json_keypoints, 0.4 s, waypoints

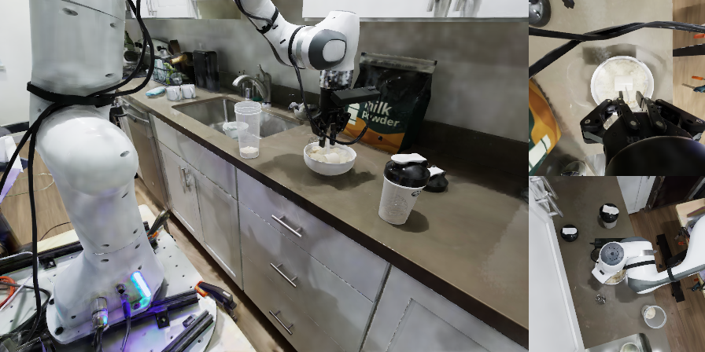R 616 -36 104, 0 0 -100, -97 25 0, 34. Camera -23 -494 432, 55 66 -51, 77 -64 0
{"arm": {"points": [616.0, -35.6, 224.2, 642.3, -42.9, 104.2, 589.6, -29.5, 104.2]}}

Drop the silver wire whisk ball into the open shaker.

{"arm": {"points": [629.1, -14.5, 265.6, 680.6, -35.7, 146.6, 583.0, 8.1, 144.7]}}
